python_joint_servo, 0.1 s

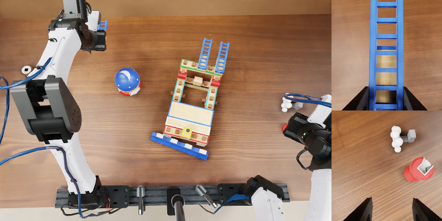R joints -30 49 47 -53 -2 -2, 202 -363 192, 50 -27 -83, -47 -88 0, 41. L joints 3 128 109 -43 2 6, 547 272 109, 47 -3 -88, -5 -100 0, 31. Camera 61 29 780, 30 -1 -95, -2 -100 0
right.servo_j([-0.531, 0.861, 0.821, -0.931, -0.034, -0.037])
right.gripper.move(0.041)
left.servo_j([0.053, 2.240, 1.898, -0.745, 0.035, 0.100])
left.gripper.move(0.031)

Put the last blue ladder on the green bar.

right.gripper.move(0.040)
left.servo_j([-0.014, 2.257, 1.941, -0.760, 0.005, 0.036])
left.gripper.move(0.000)
